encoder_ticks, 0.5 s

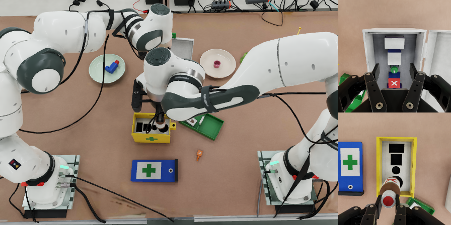R joints 63 10 9 -115 0 125 -15, 171 32 220, -4 2 -100, 100 -5 -4, 26. L joints -37 31 -12 -95 7 125 -134, 454 24 144, -1 0 -100, 99 -14 -1, 64. Camera -231 7 1070, 44 -1 -90, -3 -100 0
2766,2157,2156,738,2044,3466,1877,26,1626,2404,1912,966,2131,3471,521,64

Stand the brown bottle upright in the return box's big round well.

2770,2163,2150,745,2016,3461,1895,0,1626,2404,1912,966,2131,3471,521,64
